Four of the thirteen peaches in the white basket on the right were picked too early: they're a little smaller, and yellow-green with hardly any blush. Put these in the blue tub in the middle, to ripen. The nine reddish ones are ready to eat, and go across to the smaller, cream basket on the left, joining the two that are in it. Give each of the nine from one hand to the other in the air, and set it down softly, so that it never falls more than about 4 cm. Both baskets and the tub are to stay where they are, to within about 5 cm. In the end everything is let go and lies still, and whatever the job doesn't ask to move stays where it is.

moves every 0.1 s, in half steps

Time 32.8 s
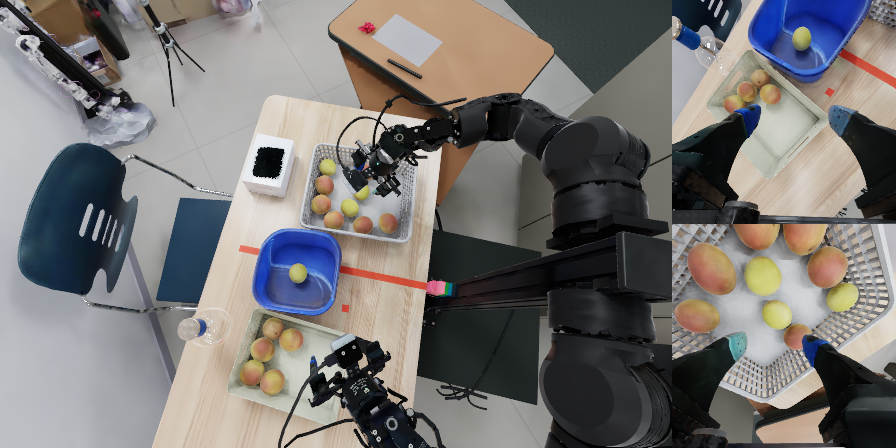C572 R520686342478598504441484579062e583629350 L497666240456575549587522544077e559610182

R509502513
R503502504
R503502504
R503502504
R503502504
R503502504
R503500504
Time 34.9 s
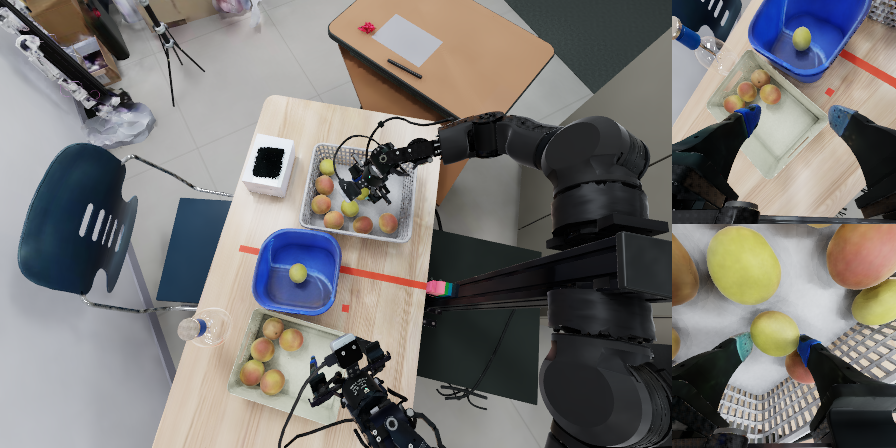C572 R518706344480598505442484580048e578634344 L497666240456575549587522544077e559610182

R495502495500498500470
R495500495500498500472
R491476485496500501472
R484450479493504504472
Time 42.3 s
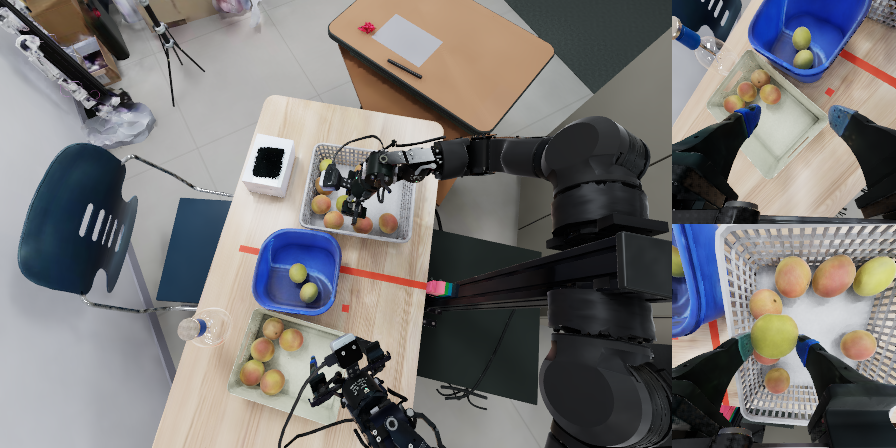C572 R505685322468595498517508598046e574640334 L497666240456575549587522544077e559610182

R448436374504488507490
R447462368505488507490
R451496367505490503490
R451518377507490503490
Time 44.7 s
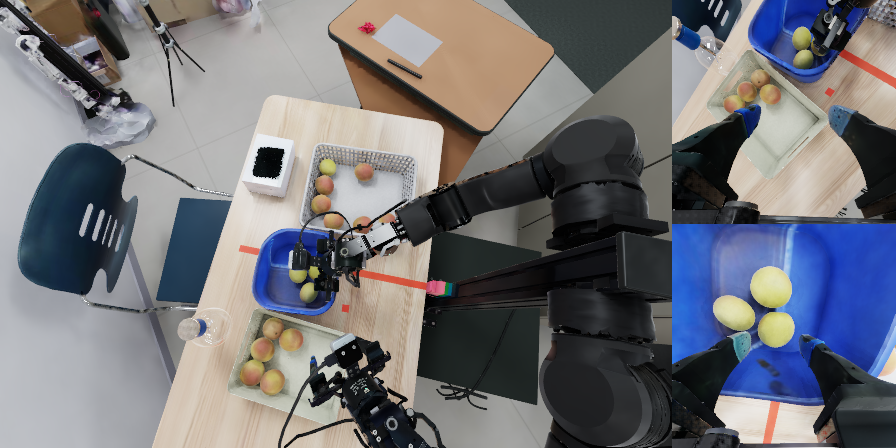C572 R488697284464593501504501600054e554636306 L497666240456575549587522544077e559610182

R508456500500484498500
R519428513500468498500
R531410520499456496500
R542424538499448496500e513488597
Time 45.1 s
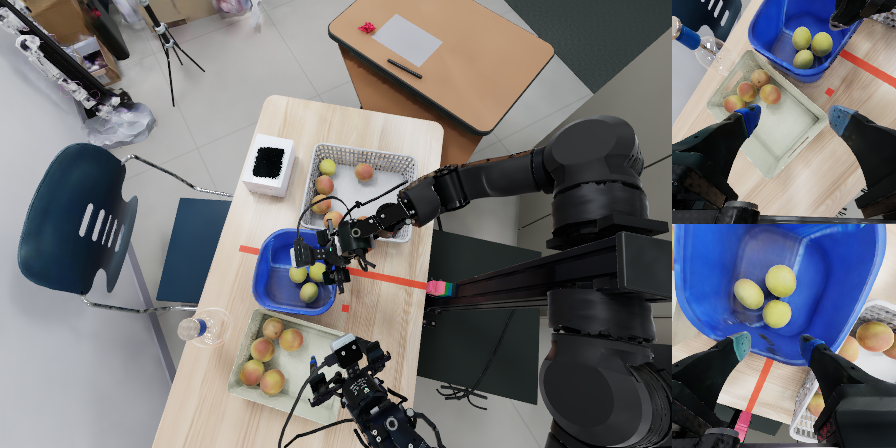C572 R493683286469595491479503598054e556636317 L497666240456575549587522544077e559610182

R553448553499444494500e522484600
R558478576501444496500
R561498580501446496500
R568522586500450492514
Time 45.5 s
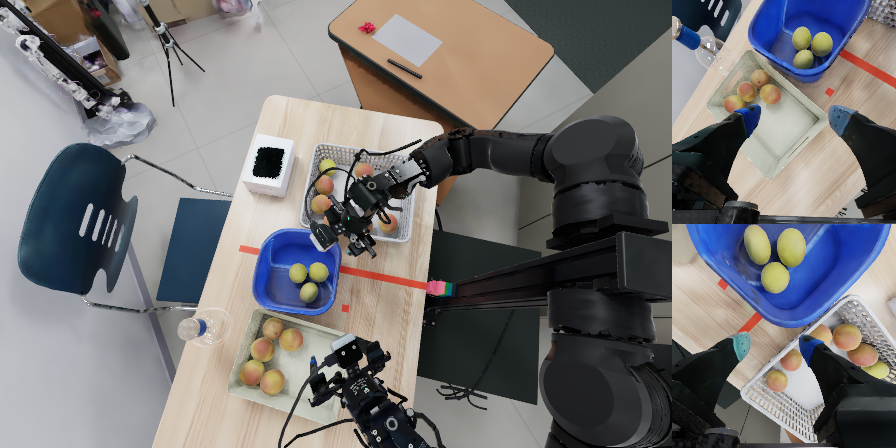C572 R504679300479595479441504580057e563633335 L497666240456575549587522544077e559610182

R571534590500450490514
R565538589500456492508
R559538582499460494500e539468553
R544532558499474494500e524470540
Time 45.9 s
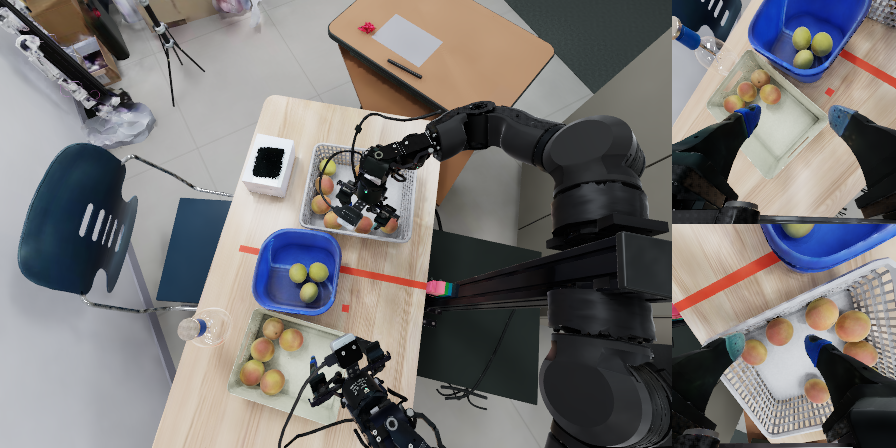C572 R517686315491596473419508557067e571629346 L497666240456575549587522544077e559610182

R534524546503484493500
R510506520500492500500
R502504512
R502502510
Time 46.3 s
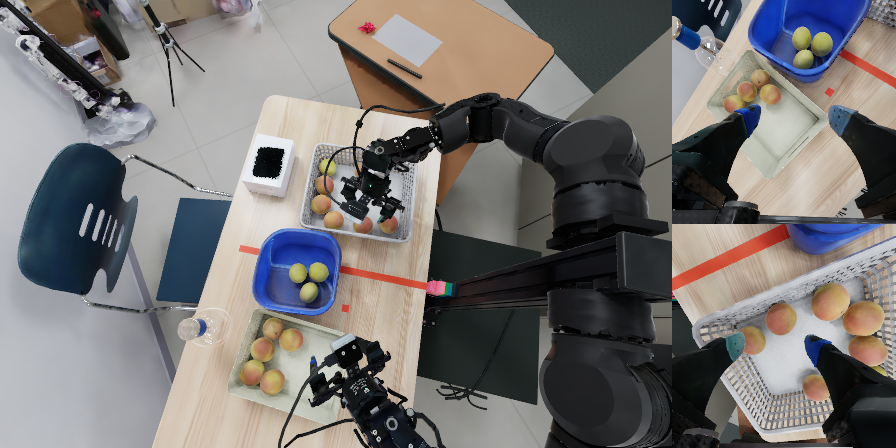C572 R519687318493596472415509553067e573627349 L497666240456575549587522544077e559610182

R504502507
R503502505
R501502506
R501502504
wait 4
R500520498
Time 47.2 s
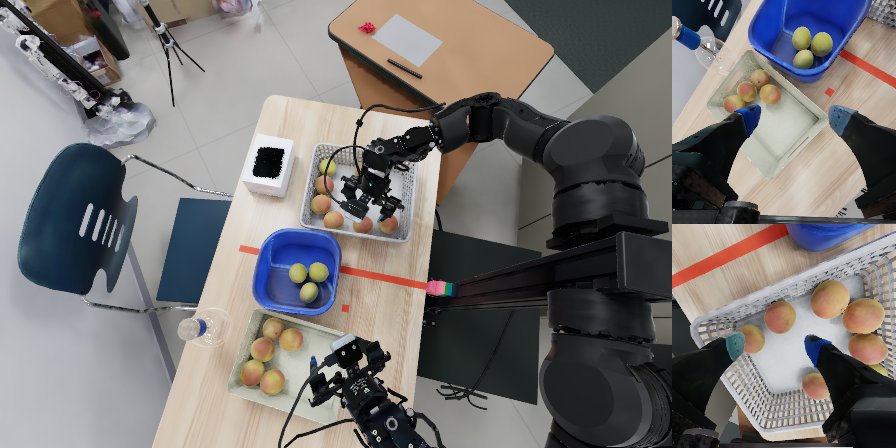C572 R519688320493596473416509553067e573627348 L497666240456575549587522544077e559610182

R497542495
R500564488
R502576481
R503568485e475508478
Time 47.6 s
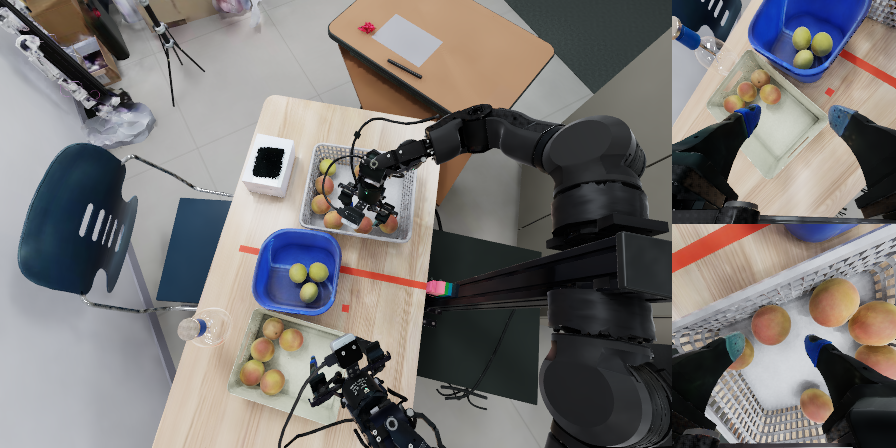C572 R517698319491596473416507553067e571631345 L497666240456575549587522544077e559610182

R504556487e472500483
R495534497
R491518496
R495510493500500500460
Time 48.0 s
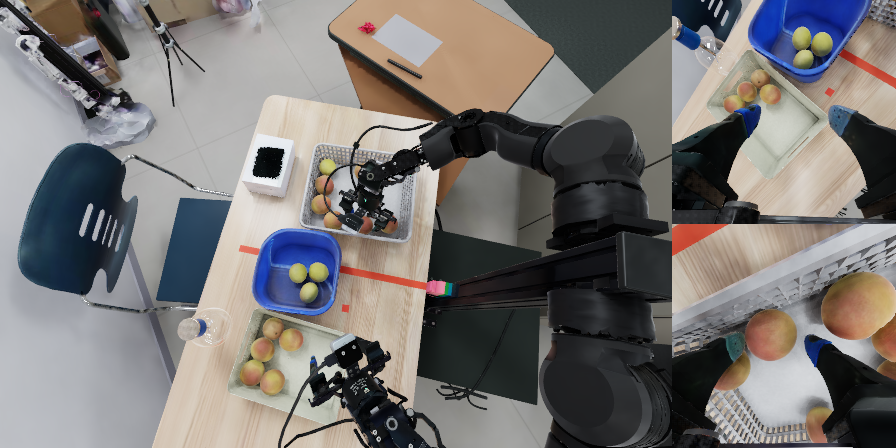C572 R518707318494596473416510553061e568631342 L497666240456575549587522544077e559610182

R496506493500500500460
R495502497502500500464
R496500499502500500467e490492502
R495480497496506501467e499484515 L504500509506502501500
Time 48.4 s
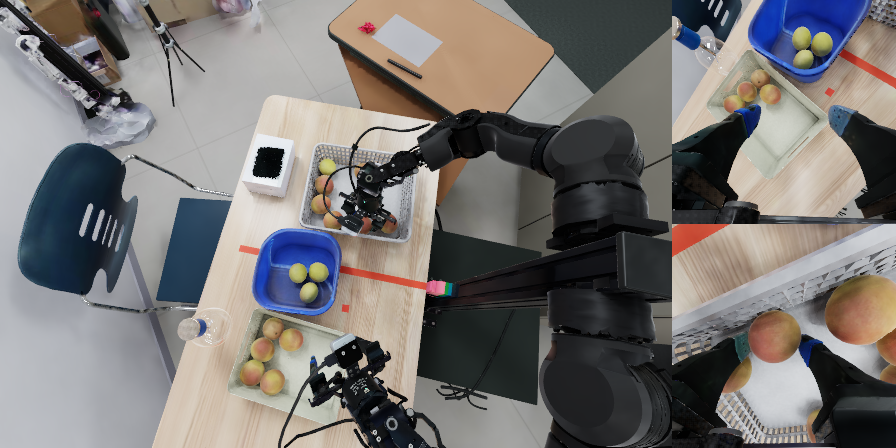C572 R518707317495596473416511554052e567630343 L497666240456575550587521544077e559610182

R495460497490512502467 L508498519510506500500
R496424493480518500490 L515494534515512501500
R491398487471526500490 L520490547519516502500
R488390480468532502490 L529490562525520503500
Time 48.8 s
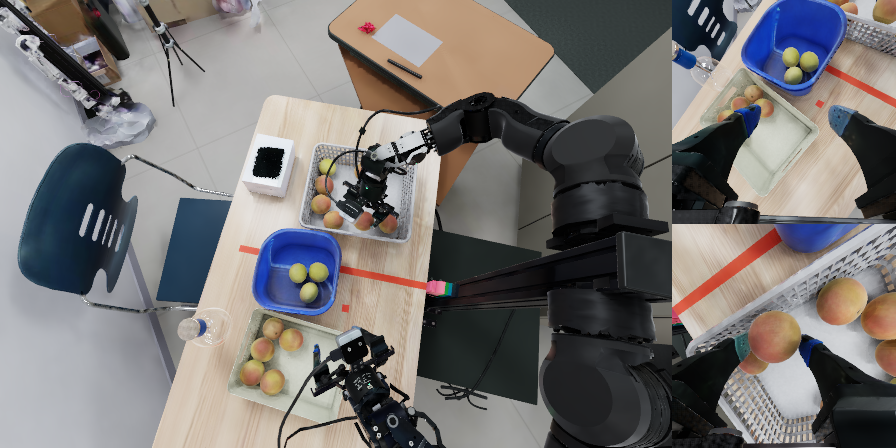C572 R518692316490591460427521565052e572626349 L500664246459568561590518539077e559611182

R488394470465532501490 L533488571529524502500
R489406455463532499490 L535490573529524500500
R489416447463534499490 L531488573529522502500
R489432433461534500490 L530490567527522503500
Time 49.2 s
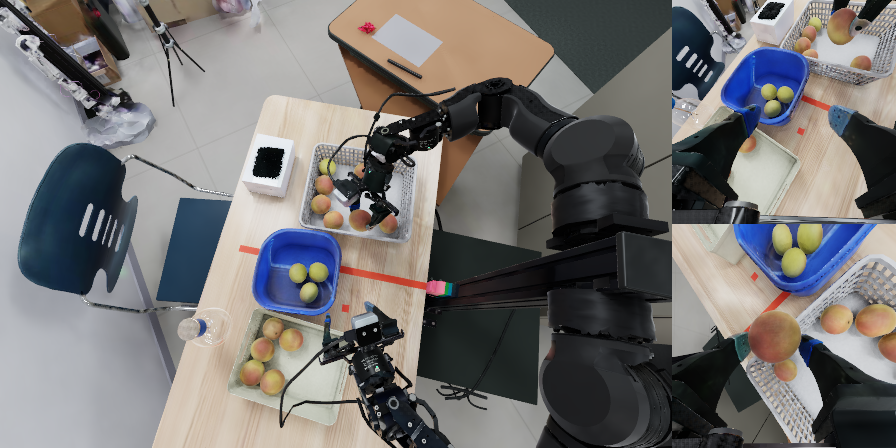C572 R514674308476579443446538575052e577623352 L506661260470553579595514527077e557616184

R487446423461534498490 L529490564527522501500
R484462411461534498490e517548472 L523492553522516500500
R483470404461534498490e518566456 L519494545518514500500
R488480400463528497490 L513496532513510502500
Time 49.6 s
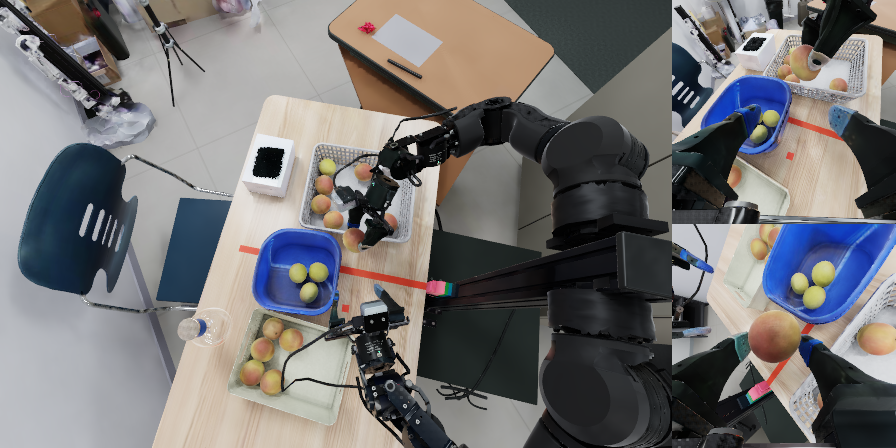C572 R510668292461564434467558575052e580631348 L511660270479541589598511518077e556621187

R489484414467524498490 L508496521508506500500
R490486439478518500490 L504498511
R495490456484510499490e513542454 L503500505
R499492474490504500490e511532463
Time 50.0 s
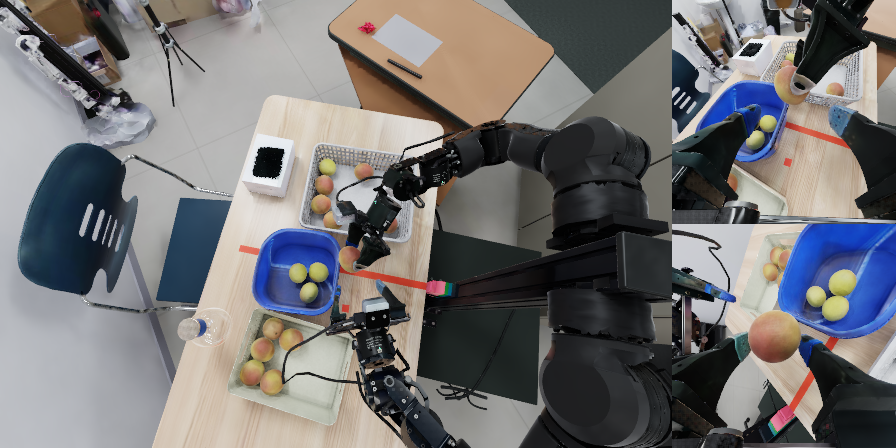C572 R508667283453556432475566571052e581637341 L511659271481539590598511516077e556622188

R503494483492500500490 Le492492500
R504494491 Le492492500
R501494494 L496498501
R501494494 L494496499
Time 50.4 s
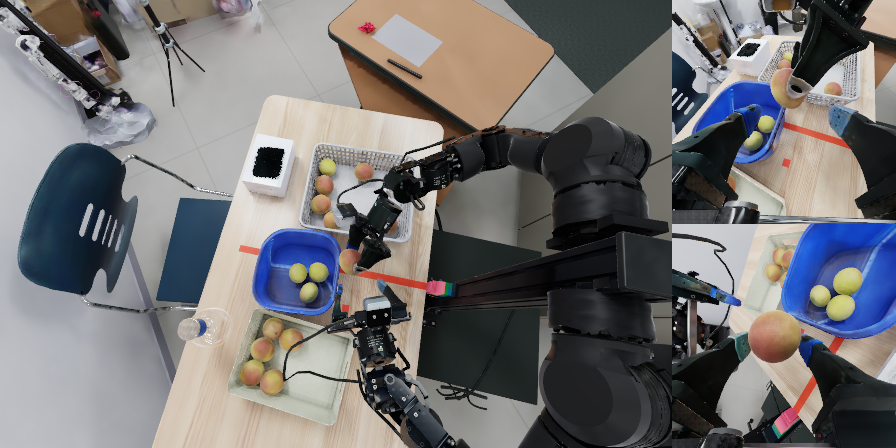C572 R508667281452554431476568569052e582639339 L512660272482539590598511515077e555622188

R503494493
R503496495
R501496496
hold
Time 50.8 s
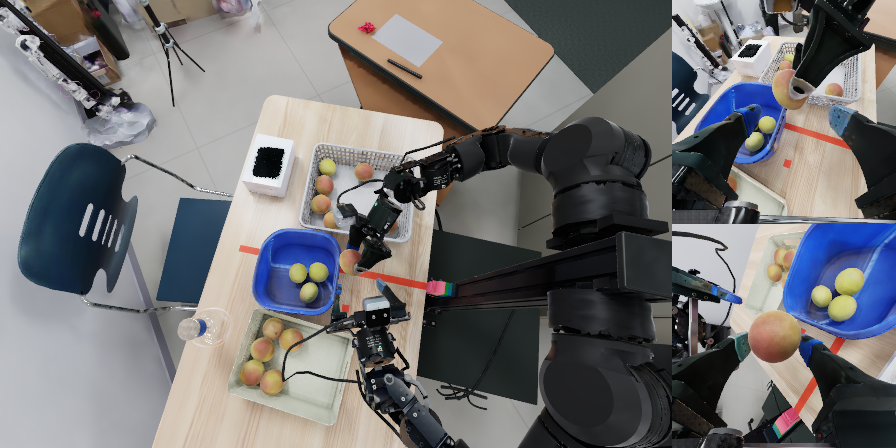C572 R508666281453554430476568569052e582639339 L512659272482538591598511515077e554622188

hold
hold
L495506517
L491510536
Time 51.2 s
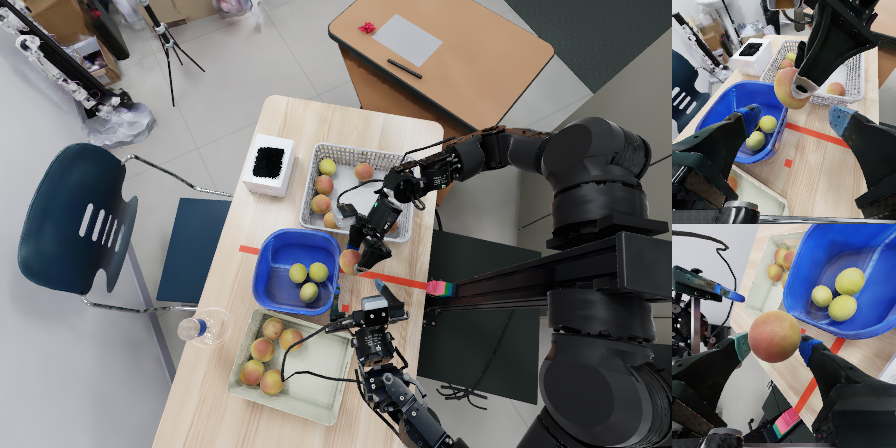C572 R508666281453554430476568569052e582639339 L511660273481539590598511516077e554623189

L491514557
Re508516478 L490516563
Re509518474 L494512550500502502491
L497506535500502502491
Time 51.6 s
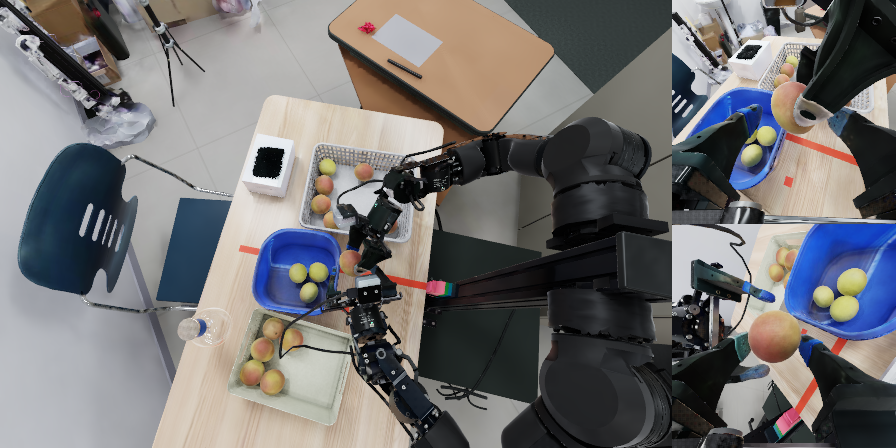C572 R508666281453553430475569568052e583641336 L509663282481538590598511516072e550628195

L500504520500502500460
L500504510500502500460
Re506512480 L501502506500502500461
Re507512482 L501502504500500500466
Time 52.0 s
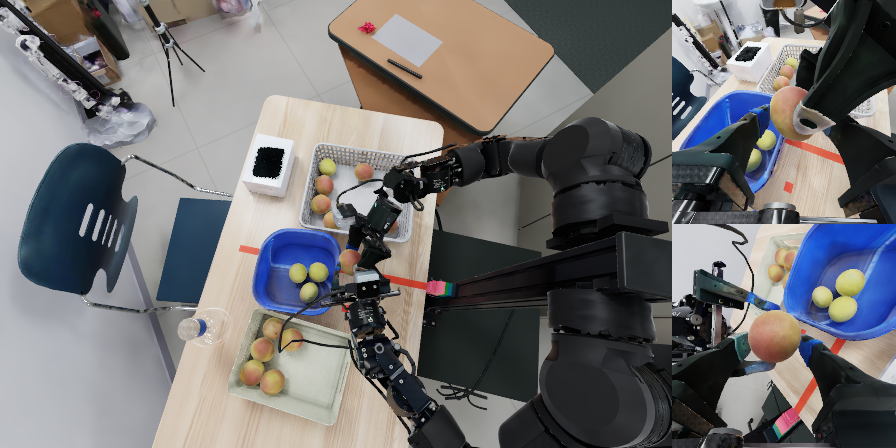C572 R508666281453553430475568569052e583642335 L508663284481538591598511516052e549629197

R502500500500500500526 L502502502498500500466
R502500502500500500526 L502502502500500500466e492492500
R511494514505500497521 L489506484494498501490e492484491
R520488529509502494500 L474506462491498504490
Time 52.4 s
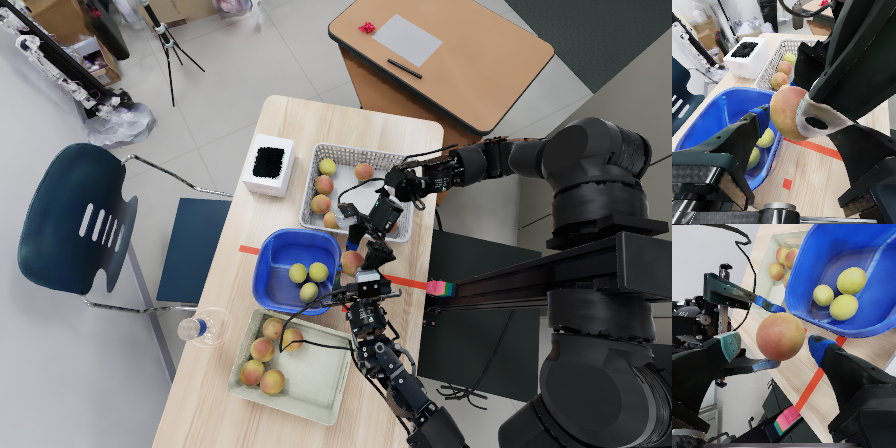C572 R510665282453555430476568569076e584642336 L508665282482541589598511515052e549628196

R535496554518504490500e534494516 L449516427479490508490
R551510573525506485500e545490522 L440526404471486510490
R562528584531508482492 L431532389466484513490
R564538587533508481492 L430532386464484513490
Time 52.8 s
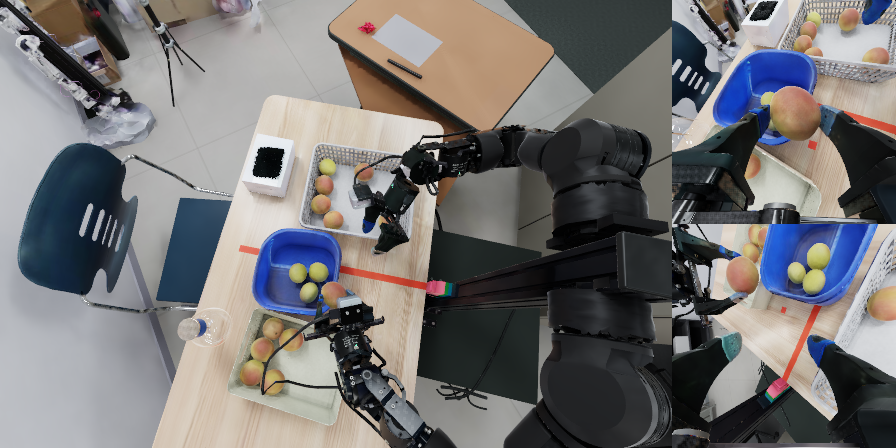C572 R520667296457570443485557581072e592638341 L497671264471556578596521520052e549623192

R566548585533506481495 L432534385462484512490
R564552583533506481500 L432532385462484512490
R563556581533506479500e544474516 L434534387464482513490
R563556581533508479500e541476510 L434534387464482513490
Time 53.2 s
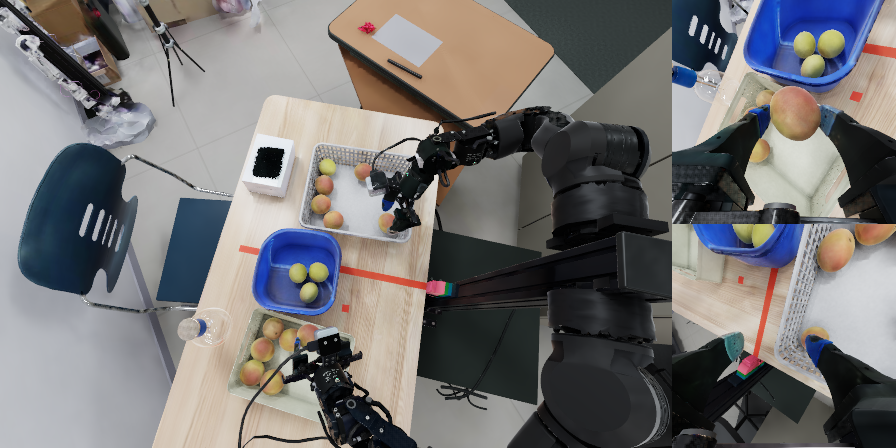C572 R532677312466586462495539592069e601632346 L484679242459571557591534524052e548620191

R557550570529506482500 L443532399465486511490
R549544562525506485500 L445526411469488510490
R532530547518504490500 L460516443481492508490
R523522534513504491500 L473510467489494506490
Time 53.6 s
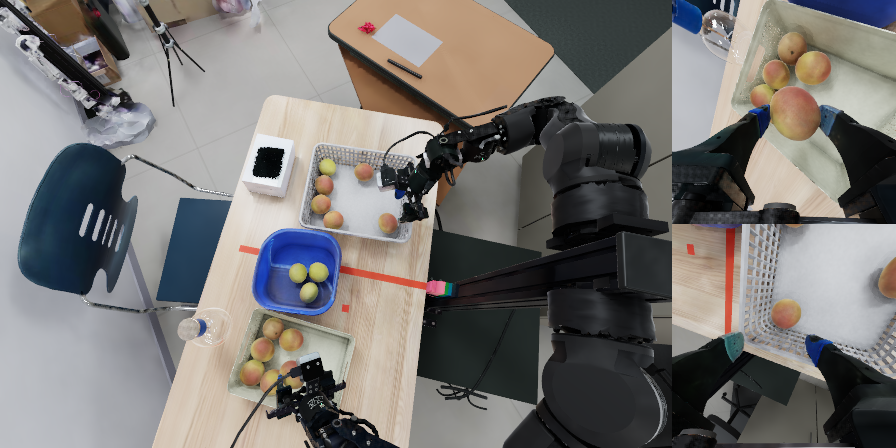C572 R540684320473593474500527596069e605629348 L476684225451578539587543524052e546620192

R511512522507504496500 L485504489495498503490
R507506513 L494498501
R504502509 L497496505
R502502510 L499498504
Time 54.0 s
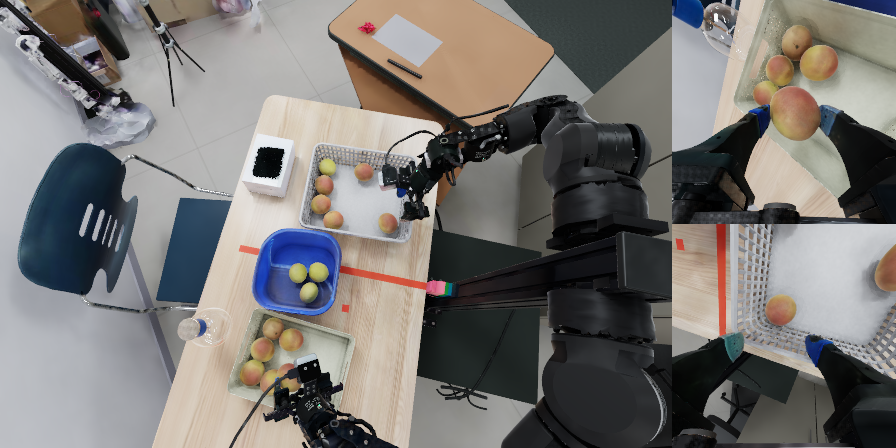C572 R542685322474594477501525597069e606628348 L474685224450578536586545523052e546620192

R500502510
R500502508
R501502506
R501500504
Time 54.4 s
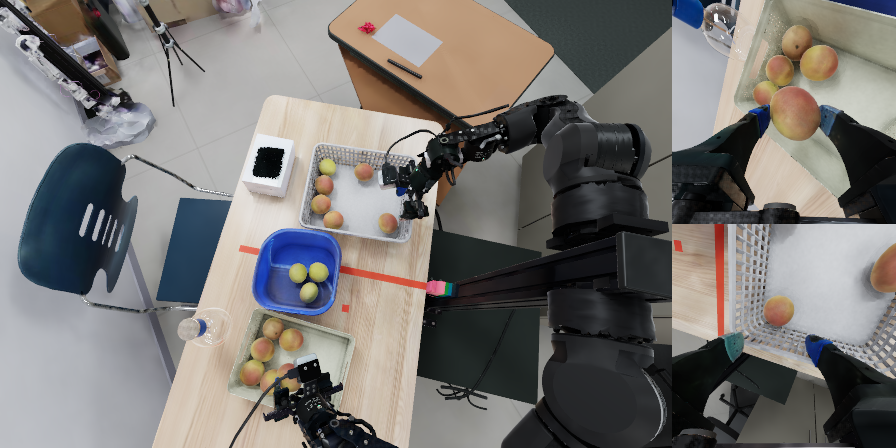C572 R541685323473594478502524597069e606628348 L474685224450578536586545523052e546620192

hold
hold
hold
R491522494503500495500 L493520504496498499490
R481542485508500490500 L489542508491498496490
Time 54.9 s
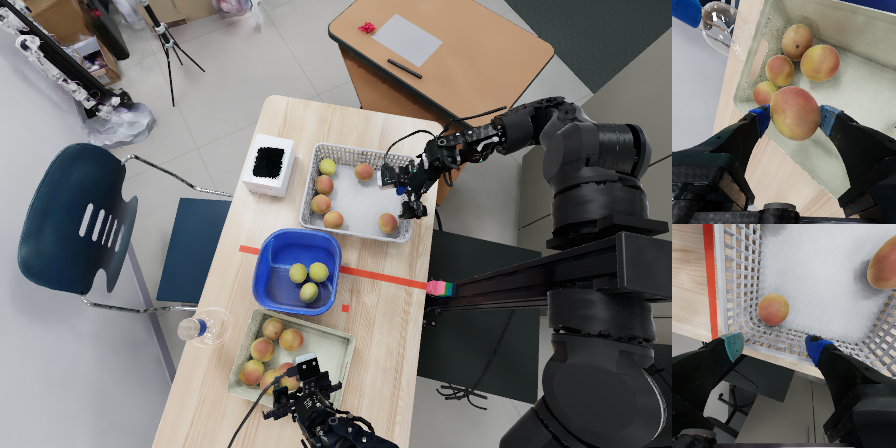C572 R541689324476595481503520598069e604630347 L473687224450579535587545523052e544621194

R473562475508498488500 L487562517486498493490
R471572475510498488500 L484570522484498493490
R482568483508500488500 L484562524489498494490
R489558488504500491500 L486550523491500494490
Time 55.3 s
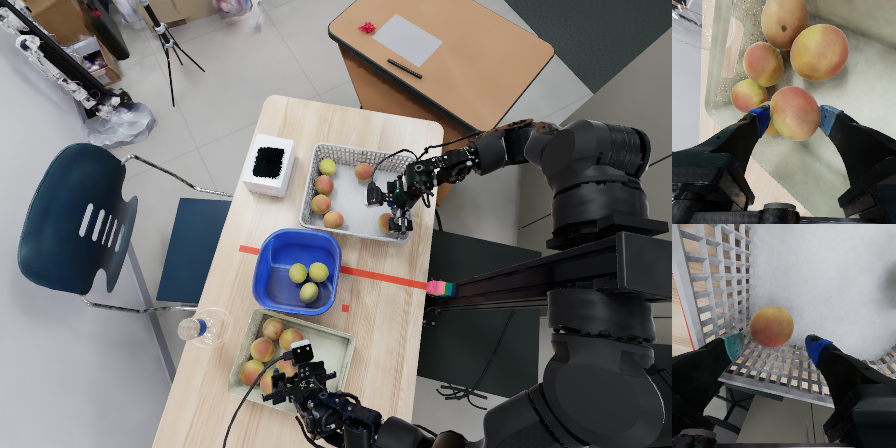C572 R538701320484598487504514599069e596637342 L471699226453585526588542521052e539626204

R493540495505500495500 L489532516493500497490
R495526493 L493520516496500499490
R495514495500498500460 L496512509498500498514
R495506497500498500460 L496506503500500500511
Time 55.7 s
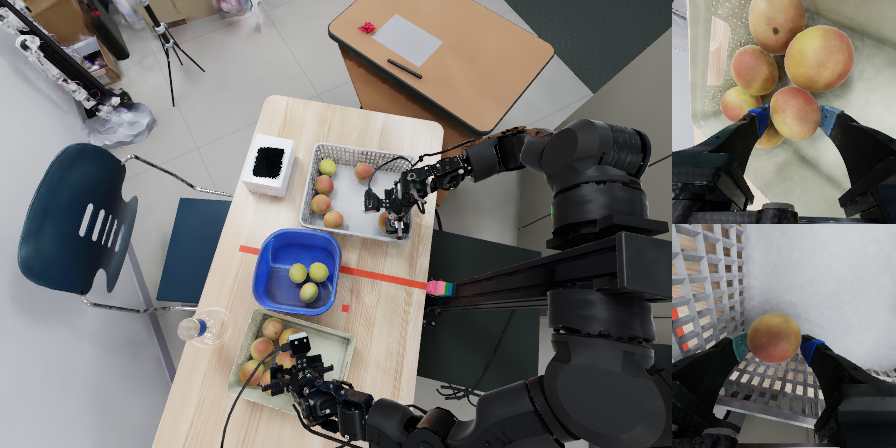C572 R537707319487598488504512599054e593640339 L469704228455586523589541520057e536629211

R494502501502500500463 L498502500500500500509
R496500501502500500467
R489478496497500505467 L513478504506504499500
R484458489491498508467 L524456505514506497500
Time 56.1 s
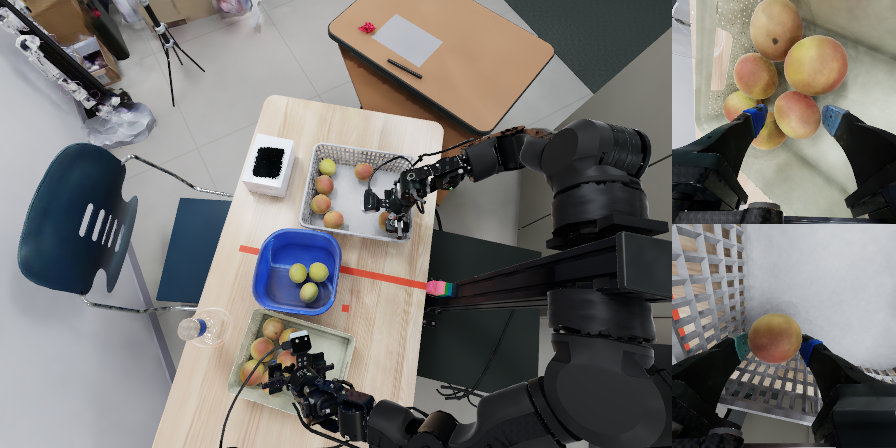C572 R537705319487598487504513599052e593639339 L470701230455585527589541518062e537628208

R470420473479496516490 L547432523527508494500
R464394462472496522490 L566422536535508493500
R455386450469494527490e507496505 L582424555541512492515
R453390440467492527490e499504496 L586430560541514490515
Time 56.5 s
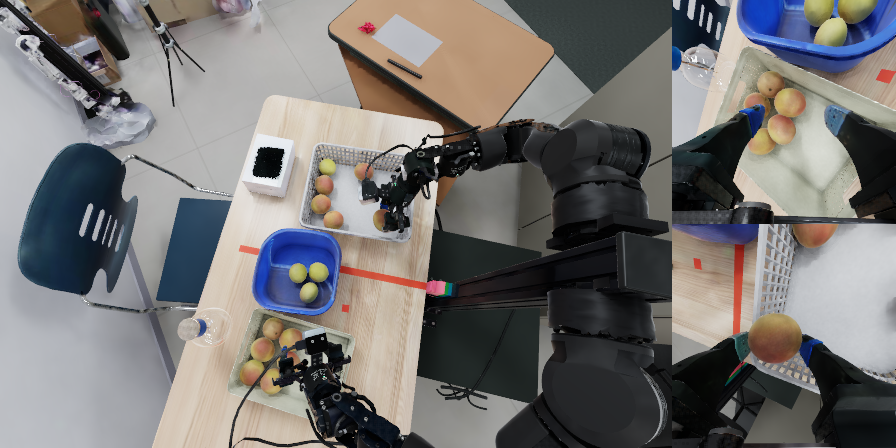C572 R531689314476593472500529596052e595637342 L480686240460577549591534522068e544623195

R447402427463494528490 L589434568541516490509
R443410418461492530490 L586434574541514490500
R435426409459492531490 L587438578541514490500
R430438404460494533490 L586438581543514491500
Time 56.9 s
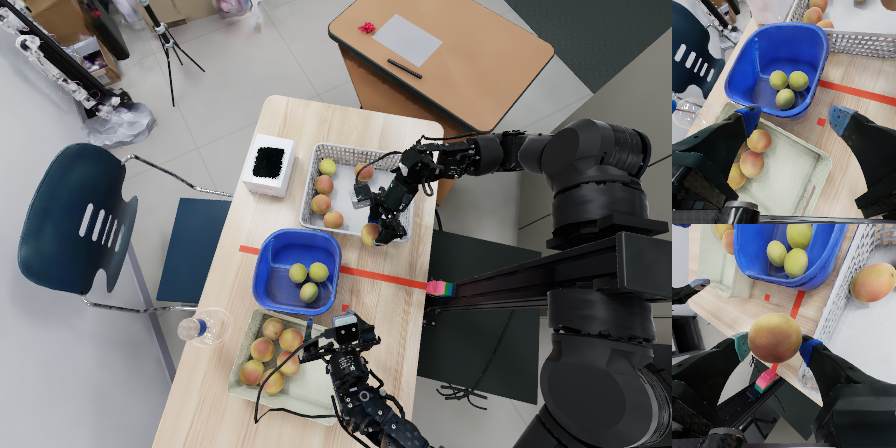C572 R519671296461574445487555583052e591641337 L498670258472558577596521520077e551620189

R439458408462496526490 L580444576539514490500
R449472416467494521490 L573450569535512491500
R461482438476496515490 L551464549525508495500
R473484456484498511490 L537478531517506494500
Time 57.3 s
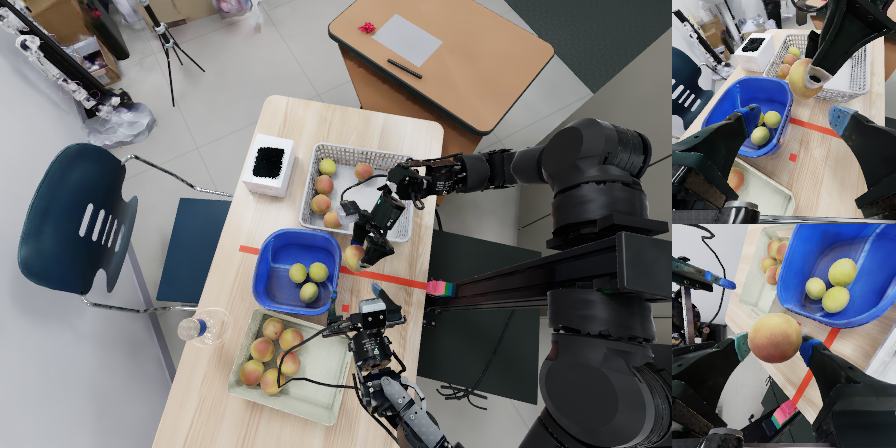C572 R510667283454557432478567571052e586645329 L510660270480541589598513516077e553620188

R485488476491498508490 L517492515507502496500
R493490487497498505490 L509498506
R495490493
R495490493
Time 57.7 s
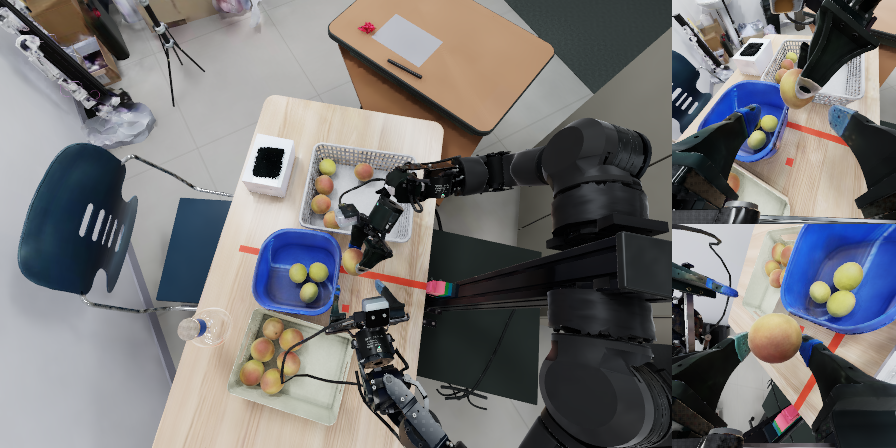C572 R509667282453555431477568570052e585646328 L511660271481539590598512516077e554620188

R495490493
R495490493
R497492495
R499496496
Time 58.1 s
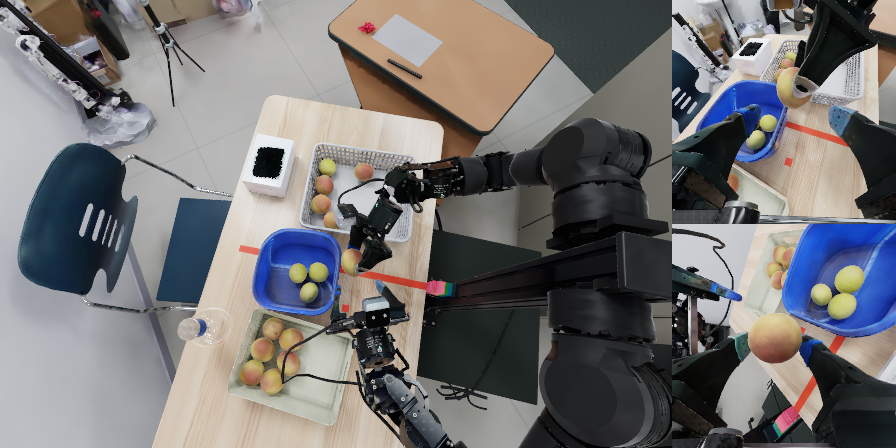C572 R509667281453554431476568569052e585646328 L511660271481539590598512516077e554620188

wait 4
L498506519
L495512538
L495516554
L491518559
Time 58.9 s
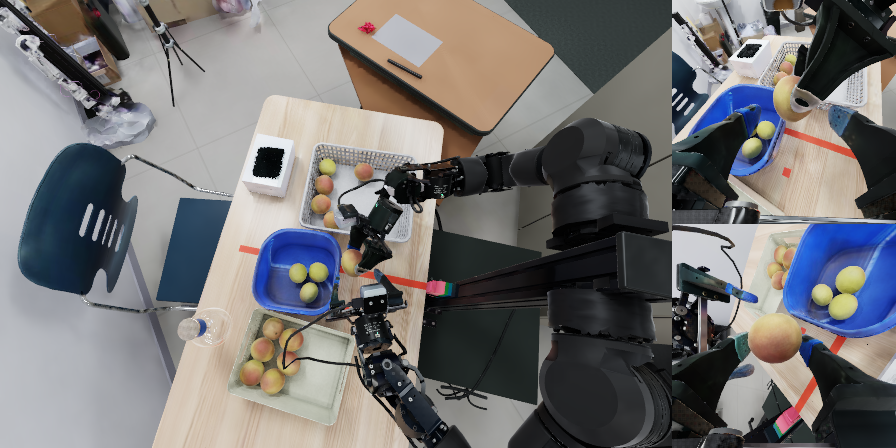C572 R509667281453554430476568569052e585646328 L511661277481539590598511516077e552624191

L493516546500502500491
L496510533502502500491
L497506515500502502460
L498504509498502502460
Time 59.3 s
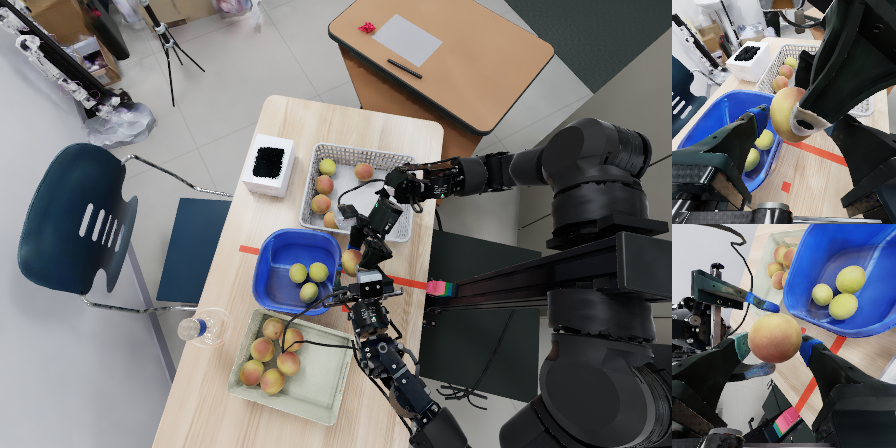C572 R509666281453554430476568569052e585646328 L510664284481538591598511517056e549629196

L501504504498502500461
L503502504500502500466
R500498502500500500526 L503502504500502500466
R500498502500500500526 L505502503498502500466
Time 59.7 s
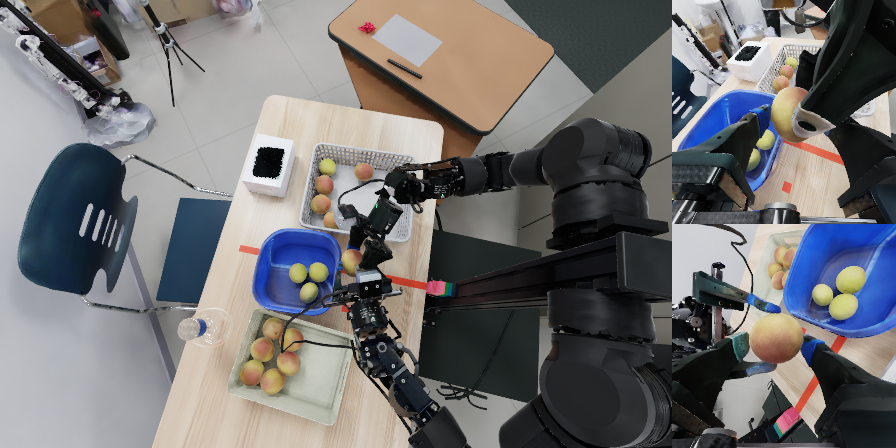C572 R509666280453554430476568569064e585645329 L509664284481538590598511516052e549629196

R510494518508494498521 L493506487492500500490
R518492537516490497500 L479508467486498501490
R520496569530482498500 L463514438474494503490
R522506591540474498500 L451518416464490503490
